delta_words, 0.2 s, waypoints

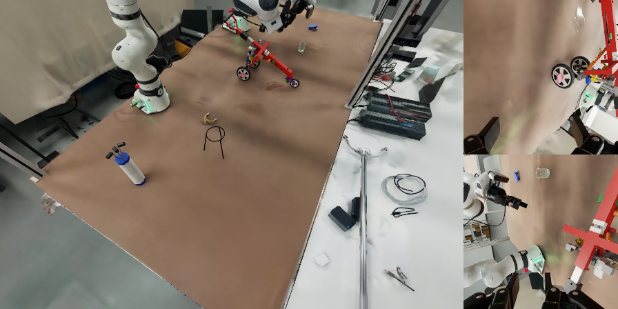R 159 484 1152, 11 53 84, -23 84 -50, 35. L 347 675 1522, -64 57 -51, -16 -75 -64, 86. Camera 852, -1 82 57, 100 2 0

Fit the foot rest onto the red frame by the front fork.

R right 0 tipaway 0 open 1 L right 43 down 11 away 42 tipaway 5 cw 2 tipright 5 close 1
